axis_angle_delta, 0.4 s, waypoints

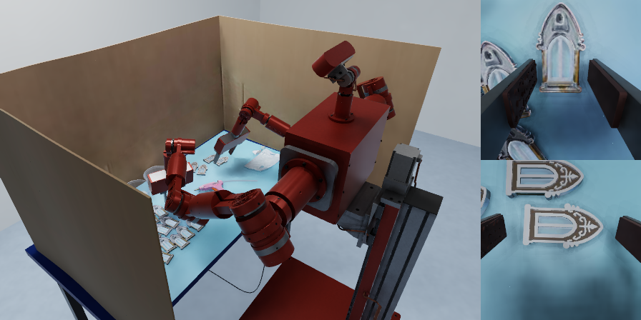R 594 -223 36, 46 -5 -89, -12 -99 0, 94. L 570 136 29, 21 -10 -97, -40 -91 0, 44. Camera -256 804 924, 49 -67 -56, -81 -59 0

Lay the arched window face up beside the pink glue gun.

right position: -0.2 0.6 0.0; rotation: 0.81 0.47 0.34 1.5
left position: -0.1 -0.1 -1.3; rotation: -0.39 0.76 -0.51 0.2; gripper: 4.2
